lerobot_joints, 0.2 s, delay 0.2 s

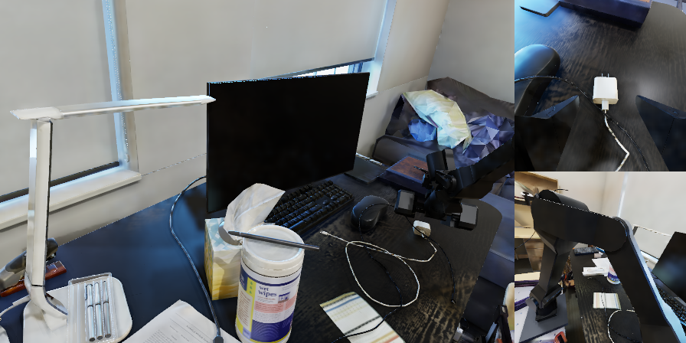R joints -50 114 62 1 15 16, 268 -395 75, 19 -64 -74, -95 -30 2, 68. Camera 170 561 591, 51 -73 -45, -79 -60 8
{"j1.pos": -50.3, "j2.pos": 114.0, "j3.pos": 62.2, "j4.pos": 1.5, "j5.pos": 15.3, "j6.pos": 15.9, "grip.pos": 80}

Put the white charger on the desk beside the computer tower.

{"j1.pos": -50.1, "j2.pos": 113.9, "j3.pos": 62.1, "j4.pos": 2.0, "j5.pos": 16.4, "j6.pos": 16.5, "grip.pos": 80}
